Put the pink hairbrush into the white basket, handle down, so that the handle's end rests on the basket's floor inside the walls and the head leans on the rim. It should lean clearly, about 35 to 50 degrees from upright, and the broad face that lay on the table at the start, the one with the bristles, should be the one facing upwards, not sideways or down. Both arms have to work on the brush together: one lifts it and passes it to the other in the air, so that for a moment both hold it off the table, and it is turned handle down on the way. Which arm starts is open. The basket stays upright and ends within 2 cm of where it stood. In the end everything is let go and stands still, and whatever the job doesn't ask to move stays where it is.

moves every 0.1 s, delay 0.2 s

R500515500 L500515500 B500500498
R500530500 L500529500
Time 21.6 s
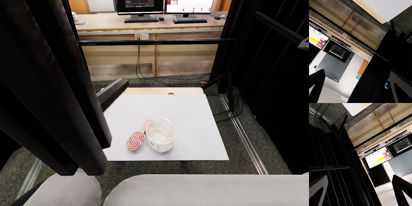C546 R579540320501563578414460533089e613568225 L452539319503563578417545468089e417569225

R500537500 L501536499
R502535500e483517478 L499535498e518515475
R501536499e483502467 L499535499e517500464
R501535499 L500536498
R500538498 L501537498
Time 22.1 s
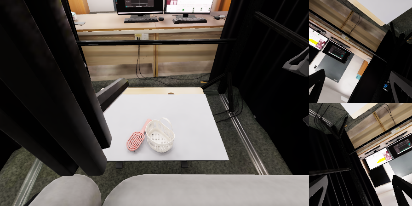C546 R579554320500562579414459532089e608574218 L452554320503562579416545468089e422574218

R501537500499499500500e499530498 L500536499499501500500e501530497
R499528499502502498500e500536500 L502527499502498500500e500536499
R498528499503503498500e501537500 L503527499503497500500e500538500
R498535499503502498500e501539500 L503534499503498500500e500539500
R499543500500499500500e500540500 L501541499500501500500e501541500
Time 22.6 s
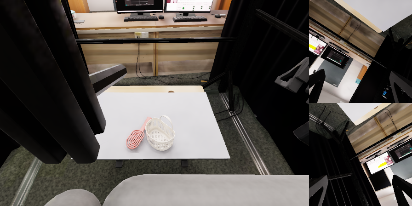C546 R583562319499564577414460532089e609575211 L454562317504564577417545467089e428575210

R497531500503501499500e501538501 L503530499502498501500e499539500
R497528500504503498500e501537501 L503526499504497501500e500538500
R499533500501501498500e501538501 L502533499502499500500e500539500
R497529499502502499500e501535501 L503529499502499500500e500537500
R497532499502502499500e501536501 L503531499503498501500e499536501
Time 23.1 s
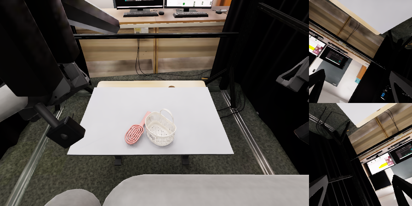C547 R581560318499564577415460533089e605572210 L451560318505564576416544468089e424572210

R497535500e501536501 L502533500502498501500e500537500
R499541501499499499500e501538501 L501539500500500500500e500538500
R498529499502501498500e501536501 L503529499502498500500e500536500
R498531499503502498500e501536501 L503530499503498500500e500537500
R498533500503502498500e501536501 L503532499503498500500e500537500
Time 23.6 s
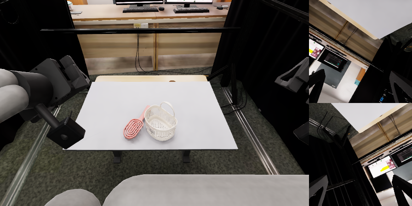C546 R580561316499564577415460533089e605572208 L451560316505565576416544468089e424572209

R498528500e501533501 L502526500
R498524500502502499500e501531501 L503524499e499532501
R498524500 L503522499
R498524500 L501522500
R498519500 L501519500
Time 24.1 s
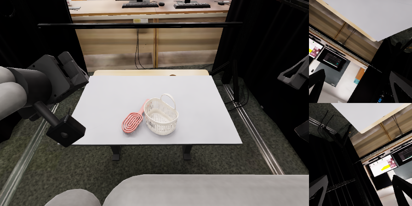C546 R579557318500563578415459533089e605569210 L451556317503563578417545467089e425569209

R499515500 L501515500
R499512500 L501512500
R499510500 L501510500
R499510500 L501509500
R499510500 L501510500
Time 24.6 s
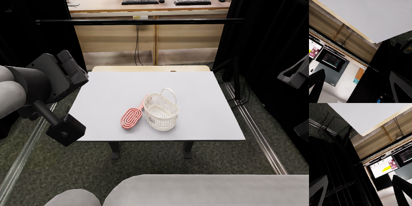C546 R580557320500563578415459533089e606571213 L452557319503563578417545467089e425571212

R499509500 L501508500
R499506500 L501505500
R499503500 L501502500
R499502500
L501501500
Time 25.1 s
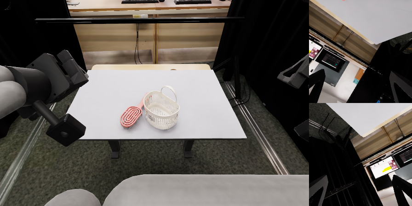C546 R583556317499563578414460532089e610570211 L455556315502563578418545466089e429570207

R499502500 L501502500
R500502500 L501502500
R500502500 L501502500
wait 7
B505499506
B510498511
B514498516
B517497518
B518497519
B518497519
B518497519
B518497518
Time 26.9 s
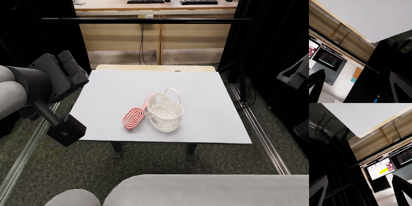C546 R580556318500563578415460533089e606569211 L452555317503563578417545467089e425569210

B518497518
B519497518
B519496519
B519496519
B518496519
